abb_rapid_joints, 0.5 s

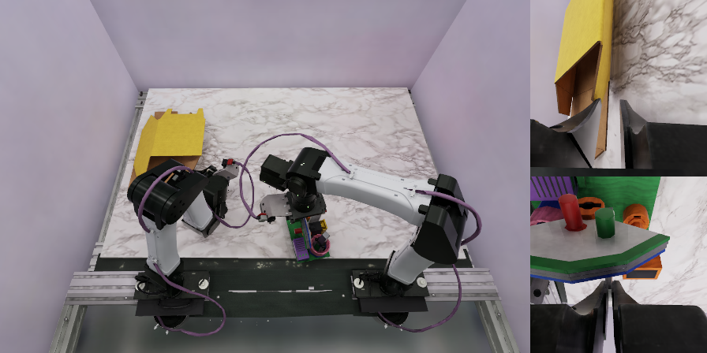R joints 59 98 82 -78 4 -42, 169 -95 144, 1 -11 -99, 98 19 -1, 6. L joints -30 113 20 75 -49 42, 348 269 44, 92 33 -22, 2 -58 -81, 20. Camera -107 49 848, 48 -1 -88, -1 -100 0
T_ROB_R: MoveAbsJ [58.9,98.0,82.3,-78.3,4.4,-42.0], vmax, fine, tool0;
T_ROB_R: g_MoveTo 6.0;
T_ROB_L: MoveAbsJ [-30.5,112.8,19.6,74.5,-48.5,42.3], vmax, fine, tool0;
T_ROB_L: g_MoveTo 19.5;

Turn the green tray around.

T_ROB_R: MoveAbsJ [65.1,98.3,84.1,-76.3,7.3,-75.1], vmax, fine, tool0;
T_ROB_R: g_MoveTo 0.0;
T_ROB_L: g_MoveTo 20.0;
